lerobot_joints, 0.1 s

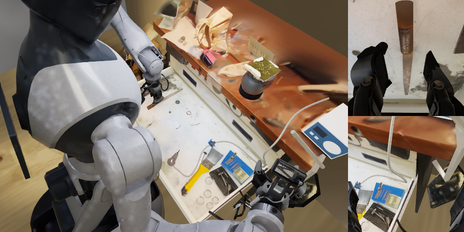R joints -95 -70 148 -118 -14 -47 72, 359 -445 323, 89 37 -27, 37 -93 -3, 121. L joints -6 -47 37 -111 130 -51 16, 301 198 55, 0 0 -100, -6 100 0, 43. Camera -25 -457 933, 32 47 -82, 83 -56 0
{"right_j1.pos": -95.0, "right_j2.pos": -69.9, "right_j3.pos": 148.0, "right_j4.pos": -117.7, "right_j5.pos": -14.2, "right_j6.pos": -46.7, "right_j7.pos": 72.4, "right_grip.pos": 100, "left_j1.pos": -5.6, "left_j2.pos": -47.2, "left_j3.pos": 37.1, "left_j4.pos": -110.9, "left_j5.pos": 129.5, "left_j6.pos": -51.0, "left_j7.pos": 15.6, "left_grip.pos": 35}

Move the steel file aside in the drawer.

{"right_j1.pos": -95.0, "right_j2.pos": -69.9, "right_j3.pos": 148.0, "right_j4.pos": -117.7, "right_j5.pos": -14.2, "right_j6.pos": -46.7, "right_j7.pos": 72.4, "right_grip.pos": 100, "left_j1.pos": -4.5, "left_j2.pos": -48.0, "left_j3.pos": 37.3, "left_j4.pos": -109.9, "left_j5.pos": 129.4, "left_j6.pos": -50.4, "left_j7.pos": 14.9, "left_grip.pos": 35}
